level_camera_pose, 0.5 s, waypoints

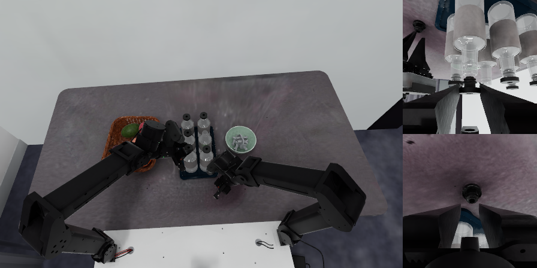R 74 878 309, -24 95 21, -65 0 -76, 25. L -58 742 385, 66 65 37, -49 -1 87, 28. Camera 920, -1 86 51, 100 1 0
R519719327476595521435500424025 L485686346566565537451499587028

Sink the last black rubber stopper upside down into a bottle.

R518725327476595520435500424026 L485688346566565538451499587000
